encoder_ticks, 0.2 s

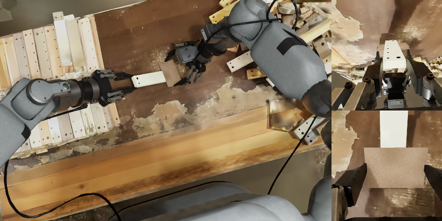R joints -36 61 -11 58 -6 8 -68, 427 -92 28, -6 64 -76, 99 10 0, 75. L joints 17 -46 57 -80 145 1 -32, 413 19 95, 8 -78 -62, 99 10 0, 30. Camera 136 4 1257, 15 -4 -99, -26 -96 0
1643,2743,1919,2707,1975,2144,1276,75,2242,1523,2700,1139,3701,2054,1688,30

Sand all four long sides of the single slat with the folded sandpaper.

1647,2734,1891,2747,1991,2101,1288,35,2242,1523,2700,1139,3701,2054,1688,0
